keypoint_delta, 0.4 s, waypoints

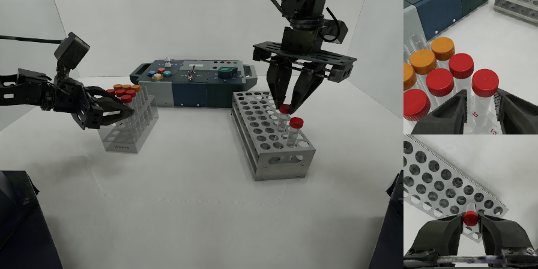R 151 187 337, 0 100 -2, 63 -1 -77, 19. L -169 218 388, 69 48 54, 61 2 -79, 23. Camera 313, -1 60 80, 100 2 0

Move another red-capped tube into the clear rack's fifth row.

R494470503509501492493501512 L489496493497499502503499496
